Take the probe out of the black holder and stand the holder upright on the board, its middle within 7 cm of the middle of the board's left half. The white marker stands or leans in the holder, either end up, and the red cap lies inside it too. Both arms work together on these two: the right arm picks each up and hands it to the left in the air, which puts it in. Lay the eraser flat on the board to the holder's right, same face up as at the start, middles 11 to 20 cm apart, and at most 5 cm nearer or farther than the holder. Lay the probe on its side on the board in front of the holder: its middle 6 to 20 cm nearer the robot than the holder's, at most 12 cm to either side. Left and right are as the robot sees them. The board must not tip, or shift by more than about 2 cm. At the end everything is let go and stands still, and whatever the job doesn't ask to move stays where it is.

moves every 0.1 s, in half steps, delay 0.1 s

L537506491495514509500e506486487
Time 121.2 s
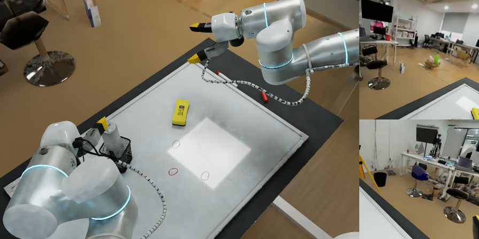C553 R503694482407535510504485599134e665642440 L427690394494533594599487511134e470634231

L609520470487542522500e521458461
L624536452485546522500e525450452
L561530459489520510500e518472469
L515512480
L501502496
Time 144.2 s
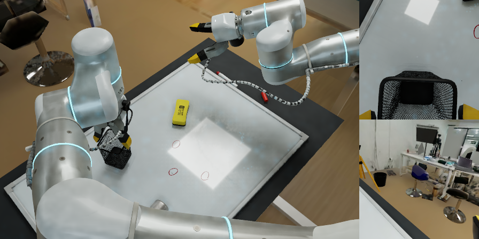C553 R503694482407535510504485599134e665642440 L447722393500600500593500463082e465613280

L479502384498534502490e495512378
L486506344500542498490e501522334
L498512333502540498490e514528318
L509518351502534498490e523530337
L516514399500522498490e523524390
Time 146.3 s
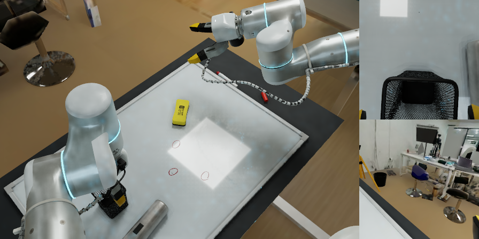C553 R503694482407535510504485599134e665642440 L446729355500600500570500429101e467621242

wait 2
L500490500
L500480500
L500472500
L498470500
L498468498
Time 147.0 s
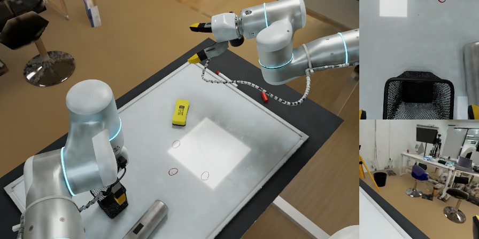C553 R503694482407535510504485599134e665642440 L446726355499600500570500429101e467620242

L498468498
L496470499
L496472499
L498482498
L498492500
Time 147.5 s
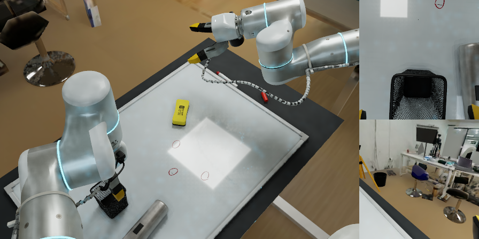C553 R503694482407535510504485599134e665641440 L446719355499600500570501429101e468617242

hold
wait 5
R502502498506496497500e502492500
R508510489523484489500e506468499
R523528479545466475500e510436497
R546554467561450463500e511406492
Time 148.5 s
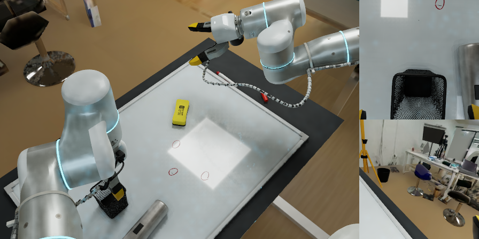C553 R503694479408539505494472596134e665637439 L446719355499600500570500429101e468617241

R576584467572438453500e510384484
R612608466575428443500e505370477
R653628470569422432500e499362466
R697634490562422424500e492362459
R730622512551426422500e485368452
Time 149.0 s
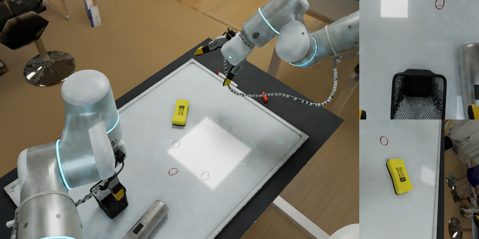C553 R533721467447584490417450526134e665605433 L446719355499600500570500429101e468617241

R746598525540436424500e481382450
R733564535529448433500e479402452
R693536533519462447500e482428460
R625516525509480466500e488456475
R552504513502494488500e494482489
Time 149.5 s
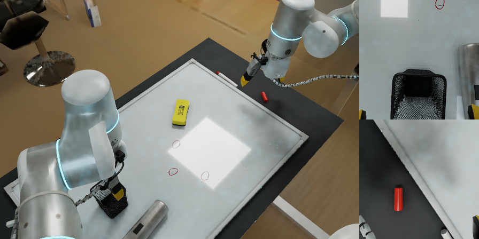C553 R580736472497600499402497478134e661583424 L446719355499600500570500429101e468617241

R513500504
hold
hold
hold
R500508502500502500460
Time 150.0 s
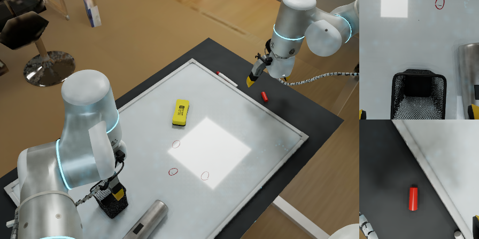C553 R584736473500600500403500477134e660581423 L446719355499600500570500429101e468617241

R500516502500502500460
R500524502500504500460
R500526502500504500460
R502526502500502498460
R500526502500504498467
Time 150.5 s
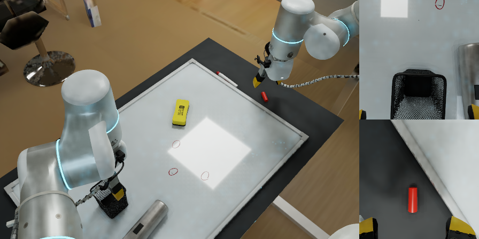C553 R584740473500600500402500479066e659583425 L446719355499600500570500429101e468617241

R498526502500504500482
R500528502500502500493
R502528502
R502528502
R502526502
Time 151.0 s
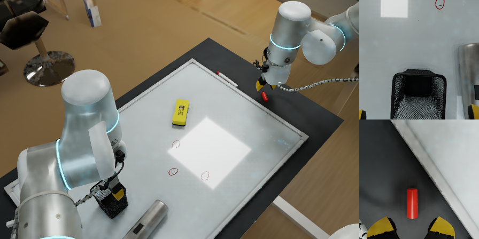C553 R584747473500600500402500482040e657587428 L446719355499600500570500429101e468617241

R502526502
R500518502
R500512500
R500506502500500500460
R500504500500500500460
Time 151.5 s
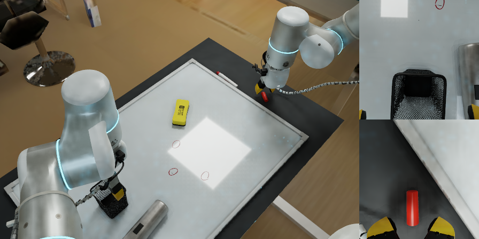C553 R584751474500600500402500482026e656590431 L446719355499600500570500429101e468617241

R500502500500500500474
R500500500500500500485
R500500500500500500485
R500500500500500500485
R500490500
R500480500
R498472500
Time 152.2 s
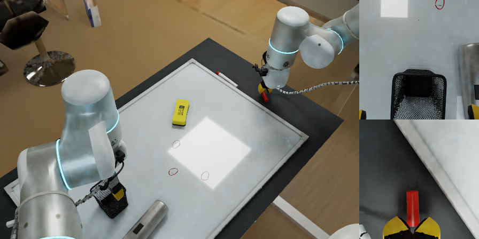C553 R584750474500600500402500482016e656590430 L446719355499600500570500429101e468617241

R496470501
R498468498
R498466498
R498468498
R496472501
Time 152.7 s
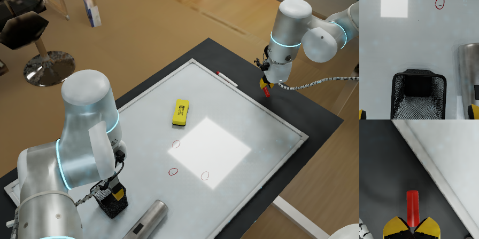C553 R584743474500600500402500482016e657585427 L446719355499600500570500429101e468617241

R498482498
R498492498
hold
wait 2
R480502489497504505490e499506504
R425510456486516514490e495528521
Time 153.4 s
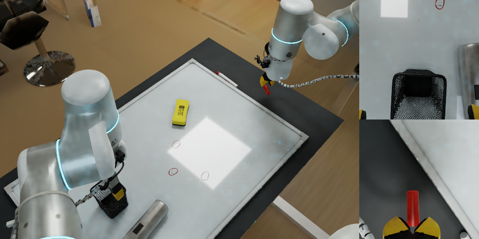C553 R583740473499600499401499483016e658586427 L446719355499600500570500429101e468617241

R352516410471530526490e488558540
R286508361457538536490e478586556
R247484324445544540490e466606561
R231452300433546538490e456616559
R330458369457522524490e467572535
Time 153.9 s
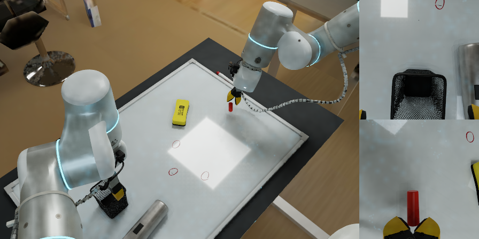C553 R540740446469590471406476525016e655601436 L446719355499600500570500429101e468617241

R339434365454522521490e462572530
R314398343430540518490e454594533
R363420372454516515490e461570524
R382408381455512512490e458560516
R379386386440522507490e458568514
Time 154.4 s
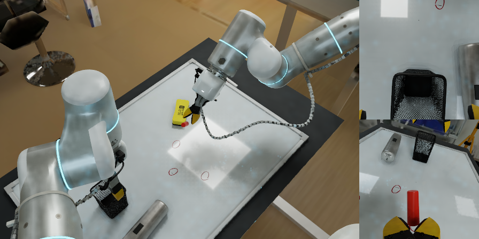C553 R501722413446564446421482558016e645621443 L446719355499600500570500429101e468617241

R385378377445514508490e453566513
R428414417467506507490e467540507
R471464466488500504490e486516502
R493492491
hold
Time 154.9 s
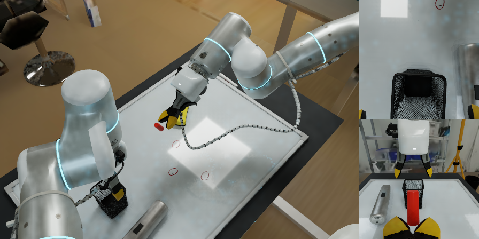C553 R484703395438543434427500568016e639631445 L446719355499600500570500429101e468617241

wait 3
L513500508505500493500e499510494
L548500536517502477500e499538482
L587496568535502461500e500576470
L612482591549502447500e505608461
L619458600558500437500e512630458
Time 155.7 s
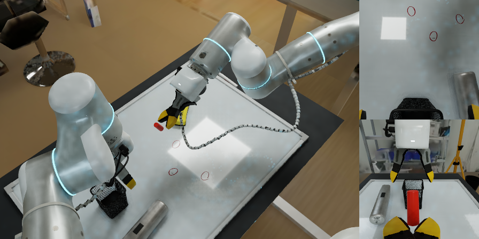C553 R484703395438543434427500568016e638631445 L459716367520596518569500427101e468627238

L609436602561496435500e521642465
L586424591562492437500e530640471
L559426572555492444500e534626481
L535444548540492458500e531600488
L518464528525492474500e521562495
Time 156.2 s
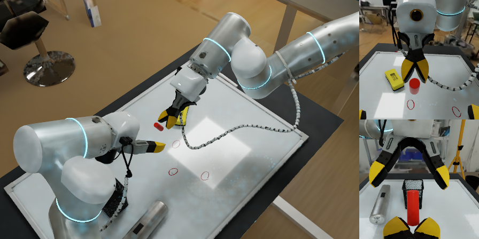C553 R483703395438543434427500568016e638631445 L481696392561548563572501430101e474659231

L509488509508496489500e510526497
L504498501
hold
hold
hold
L505502503500500500460
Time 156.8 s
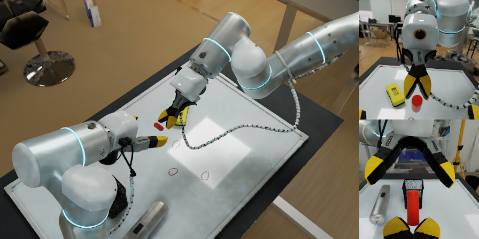C553 R484703395438543434427500568016e638631445 L482695393562543566573500432101e476665231

L507502505500500500460
L509504507500502500460
L509504509500502500468
L507502507500500500481
L505504505500500500494
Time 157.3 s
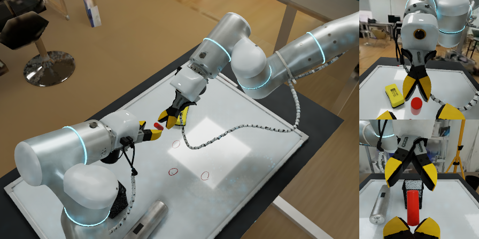C553 R483703395438543434427500568016e638631445 L483695394562543566573500432040e476665231

L507504505
L509504507
L509504509
L507504507
L507502505
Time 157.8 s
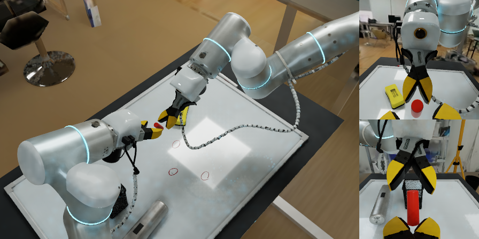C553 R483703395438543434427500568016e638631445 L484696395562543566573500432037e475666232

L505502505
L505502503500500500463
L503502504500500500463
L502502502500500500479
L502502502500500500485
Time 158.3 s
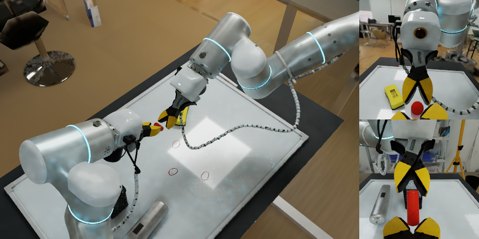C553 R484703395438543434427500568016e638631445 L484696395562543566573500432016e475666233

L502502502500500500485
L502502502500500500485
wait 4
R500498500500500500540
R500498500500500500540
R502500500500500500540
R502502502500500500540
R502502502500502500540
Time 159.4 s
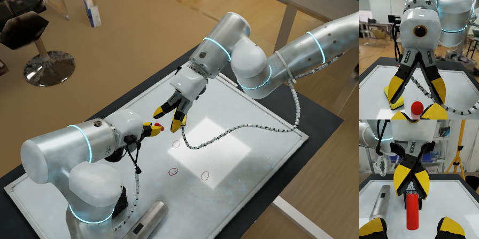C553 R483703394438543434427500568064e638631445 L485697396562543566573500432016e475666233

R502502502500502500540
R502502500500500500540
R500502500500500500532
R498500502500500500517
R498500502500500500505
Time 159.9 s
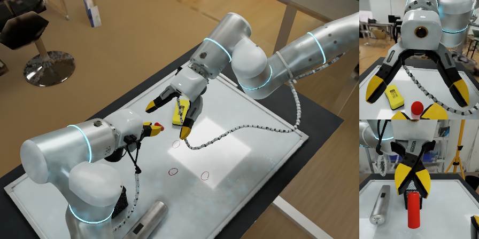C553 R484703394438543434427500569131e639632445 L484696396562543566573500432016e475666233

hold
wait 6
L497506492495502507490e496488499
L490522471483506521490e485452496
L474540445465510537490e473404498
L452550422449512552490e467366507
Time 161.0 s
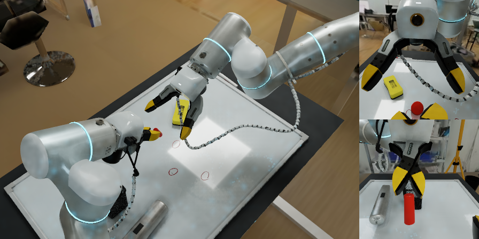C553 R484703395438543434427500569133e639632445 L483701391559555559571500430016e474659232

L428550403440512563490e470340518
L402538393437508570490e478330531
L387518391437504570490e490336542
L387496403445502564490e499356549
L405482429459502550490e504390544
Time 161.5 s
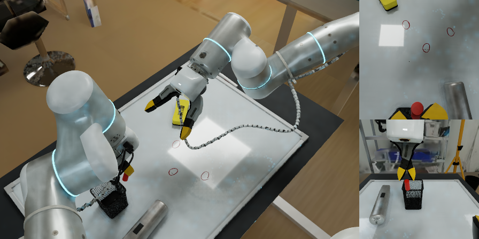C553 R484703395438543434427500569133e639632445 L456712360509599507569499428016e469621237

L442482460476502532490e505432532
L480490487490502514490e502472516
hold
L503502504
hold
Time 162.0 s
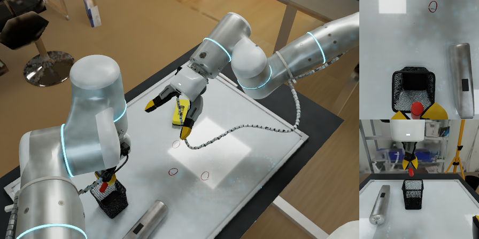C553 R483703395438543434427500569133e639632445 L449710354496600497568500427016e470608242

hold
hold
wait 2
L500510500500498500490
L502518502
L505526503500498498490
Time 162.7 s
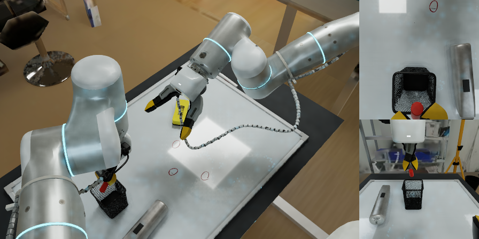C553 R483703395438543434427500569133e639632445 L449711355495600496569501427016e469609243

L505528503
L502530502
L502530502
L502530500
L500530500
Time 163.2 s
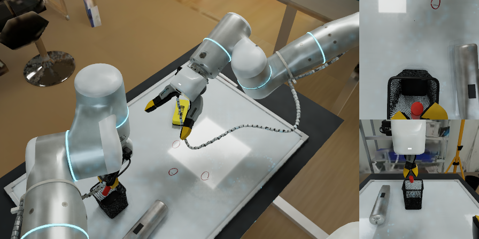C553 R483703395438543434427500569133e639632445 L449718355496600496569500428016e468612244

L500530500
L502530500
L502530500
L502532500
L502530500
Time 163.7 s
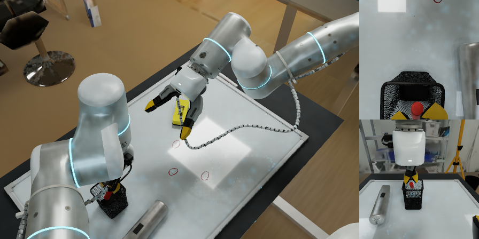C553 R483703395438543434427500569133e639632445 L449725355496600496569500428016e467615245

L502530500
L500530502
L500530500
L502530500
L502530500
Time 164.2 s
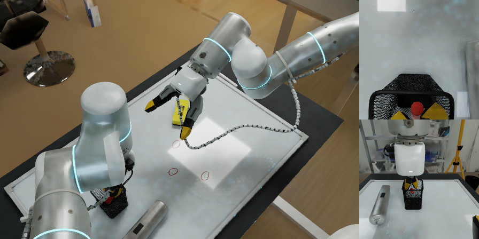C553 R483703395438543434427500569133e639632445 L449732355496600496569500428016e466619247

L502530500
L502530500
L502528500
L502528500
L500520502
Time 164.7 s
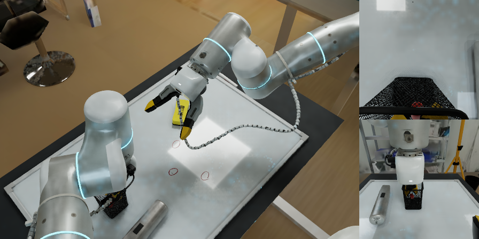C553 R483703395438543434427500569133e639632445 L449738355496600496569500428016e466622248

L500514500
L500506502502498500514
L500504502500498500508
L500500500500500500505
hold
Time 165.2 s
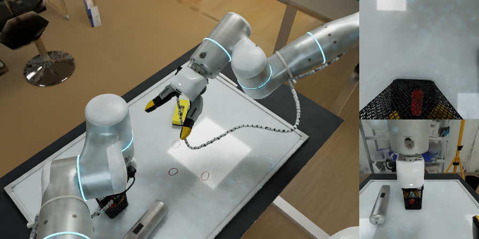C553 R483703395438543434427500569133e639632445 L449741355496600496570500428023e465624248

hold
hold
hold
L500490500
L500482500
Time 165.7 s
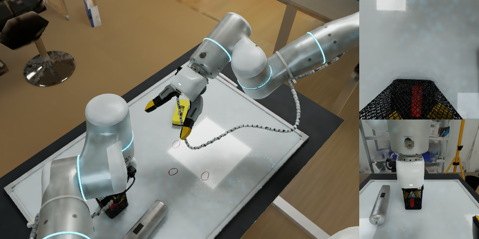C553 R483703395438543434427500569133e639632445 L449741355496600496570500428023e465623248

L500474502
L500472502
L500470502
L500470502
L500470502
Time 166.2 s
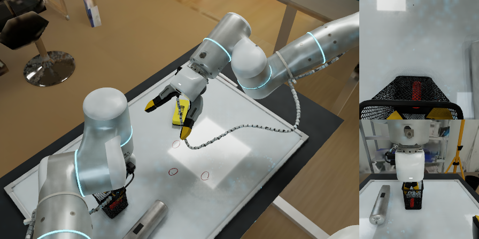C553 R483703395438543434427500569133e639632445 L449734355496600496570500428023e466620247

L500470502
L500470500
L500470500
L500470502
L500470502
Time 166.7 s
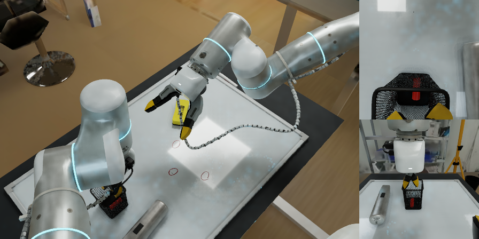C553 R483703395438543434427500569133e639632445 L449728355496600496570500428023e467617246

L500470502
L498470500
L498470502500500500527
L500470502500500500527
L500472502502500500515
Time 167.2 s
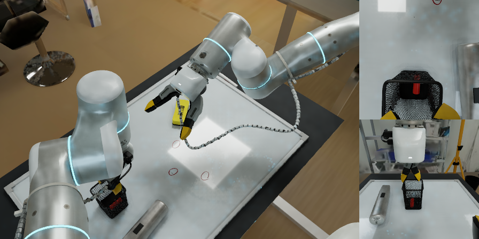C553 R483703395438543434427500569133e639632445 L449721355496600496570500428042e468614245

L500474502
L500484498
L500492500
hold
hold
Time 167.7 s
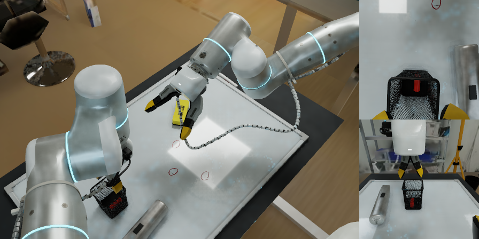C553 R483703395438543434427500569133e639631445 L449717355496600497570500428050e468612244

hold
R504510512504500497500e502496500
R516538544513500492500e502484498
R535576592526500482500e500466498
R561610647538500470500e497450494
R589628697549502461500e497438492
R620630744556504454500e494432489
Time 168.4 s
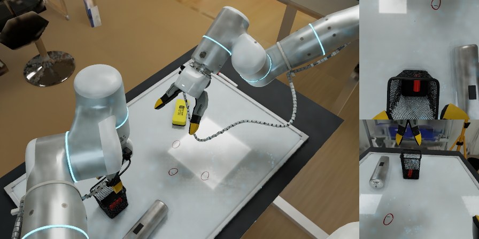C553 R493720412449564443425498566133e638624445 L449717355496600497570500428050e468612244

R650614772559506447500e492430487
R597560682536508469500e495458491
R605536683534510469500e495460491
R651534709544508455500e490450485
R670510742548512453500e488446484
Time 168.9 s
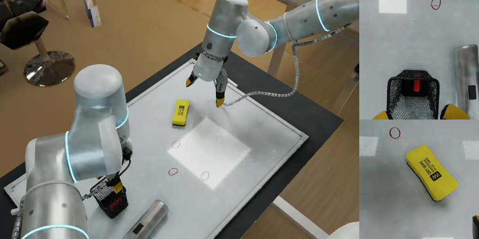C553 R524741462479595477425500567133e636611442 L449717355496600497570500428050e468612244

R642488700539512464500e492458487
R589482627525510478500e495474491
R540492551509506491500e497490496
R510498513
hold
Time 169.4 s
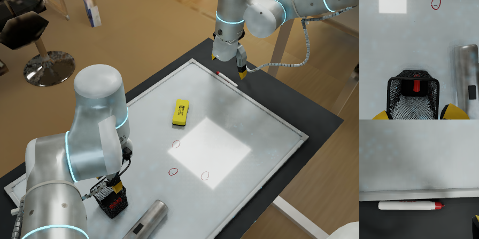C553 R548739495500600500430500571133e634603440 L449717355496600497570500428050e468612244

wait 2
R502510500
R502520500
R500528500
R502530500
R502530502500502500500
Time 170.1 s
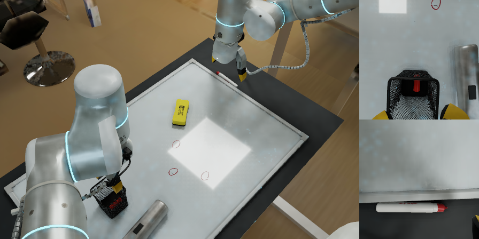C553 R548743495500600500430500572133e633605440 L449717355496600497570500428050e468612244

R502530502
R500530502
R500530500
R500522500
R502514502
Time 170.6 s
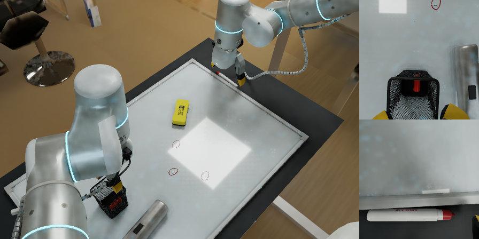C553 R549750495500600499431500572133e632609442 L449717355496600497570500428050e468612244

R500506502502500500494
R500502502502500500494
R498500500500500500488
R498500500500500500488
R498500500500500500488
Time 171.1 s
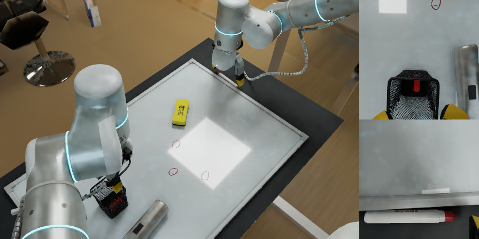C553 R549751495500600500431500572123e632610442 L449717355496600497570500428050e468612244

R500500500500500500488
R500500500500500500494
R500500500500500500494
R500490500500500500494
R500480500500500500504
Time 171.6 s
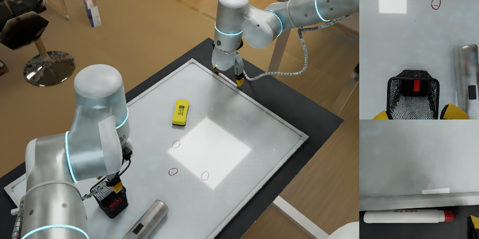C553 R549751495501600500431500572120e632610442 L449717355496600497570500428050e468612244

R498472500
R498468498
R498468498
R498468498
R498468498
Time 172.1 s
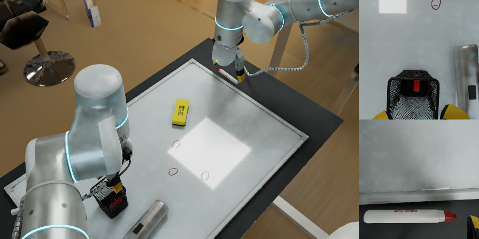C553 R549745495501600500431500572120e632606441 L449717355496600497570500428050e468612244

R498468500
R498468500
R500468500
R498468498
R498470498
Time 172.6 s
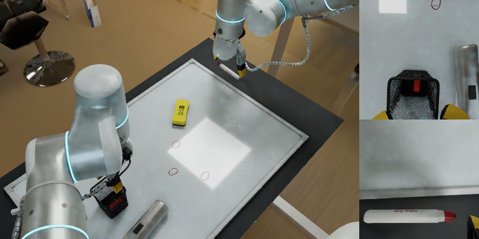C553 R549738495501600500431500572120e634601439 L449717355496600497570500428050e468612244

R498482498
R500492500
hold
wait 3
R495502495498498502500e504502501
R485506480495492505500e505508503
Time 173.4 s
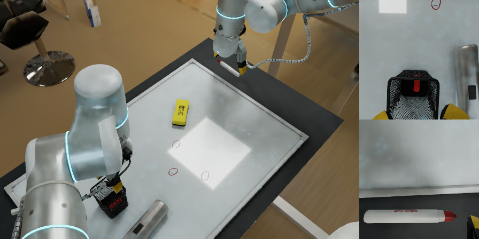C553 R549735495500600500430500572120e635600439 L449717355496600497570500428050e468612244

R470514460491486507500e509516505
R455520440486478512500e511524508
R440522420482470517500e514530510
R432520403479466521500e516536512
R421516386477462525500e518542512
